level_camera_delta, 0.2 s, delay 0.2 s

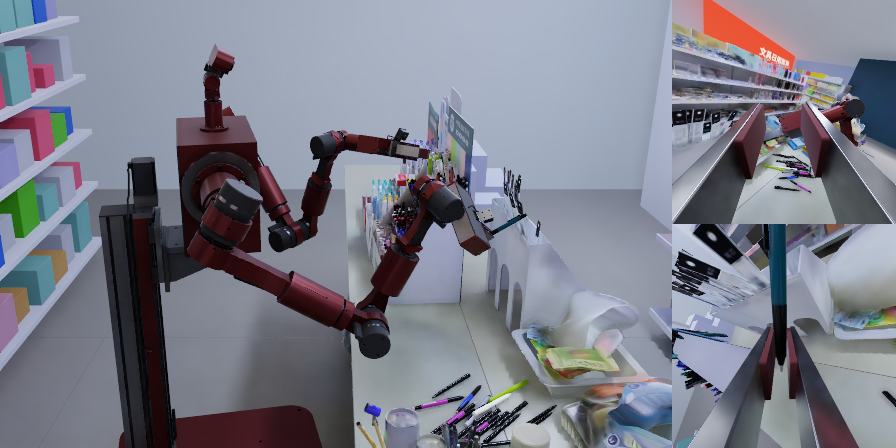R 359 632 1654, 59 58 56, 21 56 -80, 9. L 211 468 1799, 68 -7 -73, -71 -29 -64, 29. Base. Camera 958, 0 34 94, 100 0 0

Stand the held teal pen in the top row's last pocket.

R443456543487467460493 L500500500500500500500 B500500500
